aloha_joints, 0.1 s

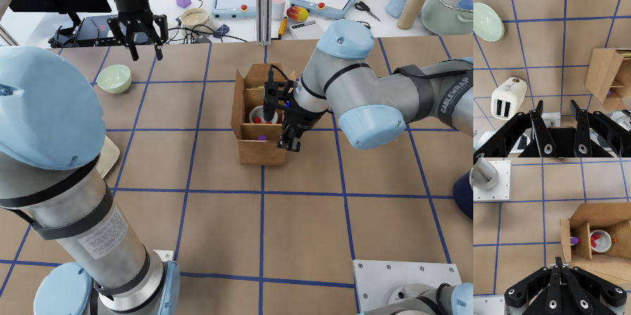R joints 108 -95 119 -120 -76 -70, 365 -50 200, 1 26 -97, 100 -3 0, 0. L joints -85 -109 -68 -110 92 6, 555 300 323, -30 1 -95, -2 -100 0, 62. Camera 1 -2 775, 49 10 -87, 6 -100 -8
[-1.481, -1.898, -1.194, -1.921, 1.602, 0.105, 0.71, 1.884, -1.665, 2.076, -2.087, -1.328, -1.220, 0.00]

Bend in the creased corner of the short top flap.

[-1.481, -1.898, -1.194, -1.921, 1.602, 0.105, 0.70, 1.879, -1.627, 2.021, -2.068, -1.327, -1.226, 0.00]
